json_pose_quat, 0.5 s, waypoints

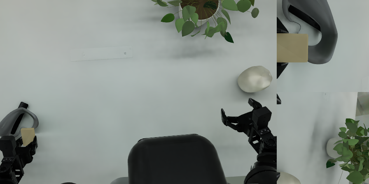R 264 -318 191, 80 24 -55, 28 -96 -2, 107. L 177 511 66, 61 -4 -79, -5 -100 1, 48. Camera 167 51 1186, 16 -1 -99, -7 -100 0
{"right": {"position": [0.264, -0.318, 0.191], "rotation": [0.076, -0.873, -0.119, -0.466], "gripper": 0.107}, "left": {"position": [0.177, 0.511, 0.066], "rotation": [0.012, 0.945, -0.020, 0.326], "gripper": 0.048}}

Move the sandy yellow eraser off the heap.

{"left": {"position": [0.191, 0.453, 0.094], "rotation": [0.020, 0.943, -0.142, 0.300], "gripper": 0.004}}
